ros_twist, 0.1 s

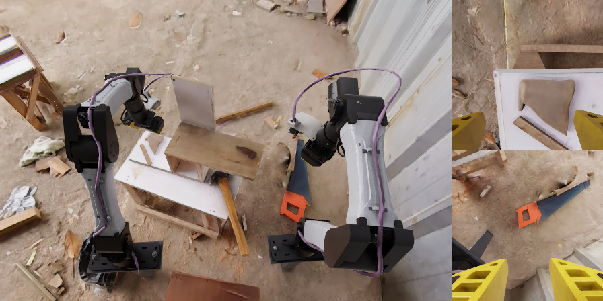R 199 -277 510, 24 7 -97, 74 -66 13, 35. L 429 235 338, 7 -3 -100, -35 -94 1, 74. Camera -174 -24 1132, 53 -3 -85, -5 -100 0

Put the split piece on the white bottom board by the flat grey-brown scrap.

right_twist: {linear: {x: 0.000, y: 0.000, z: 0.000}, angular: {x: 0.00, y: 0.00, z: 0.00}}
right_gripper: {position: 0.035}
left_twist: {linear: {x: 0.085, y: 0.251, z: -0.005}, angular: {x: 0.02, y: -0.04, z: 0.41}}
left_gripper: {position: 0.073}
